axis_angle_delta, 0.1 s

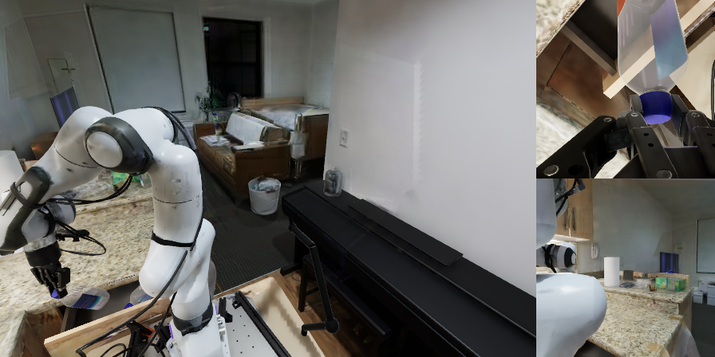R 228 357 113, -18 0 -98, -69 -71 13, 31. Camera -576 45 757, 80 -43 -41, -47 -88 0

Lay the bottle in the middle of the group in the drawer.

position: -0.1 -0.2 -4.2; rotation: -0.86 -0.50 -0.10 5.1; gripper: 0.0
